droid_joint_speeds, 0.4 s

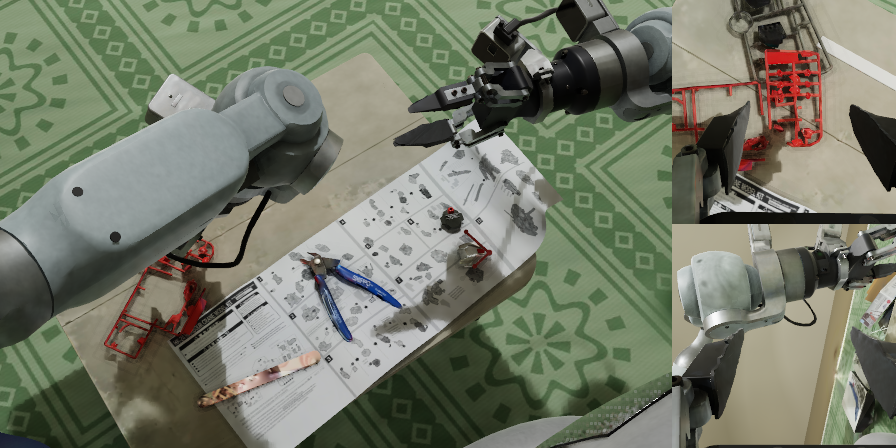R joints -23 27 -40 83 111 -38 -60, 422 -121 232, 17 98 9, 16 6 -99, 68. L joints -22 -68 79 -89 -150 -21 -78, 526 104 69, 33 28 -90, 54 -84 -6, 64. Camera 52 183 950, 39 -23 -89, -51 -86 0

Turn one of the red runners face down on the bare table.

[0.00, 0.00, 0.00, 0.00, 0.00, 0.00, 0.00, 0.27, 0.03, -0.05, 0.01, 0.09, 0.01, -0.09, -0.01, 0.31]
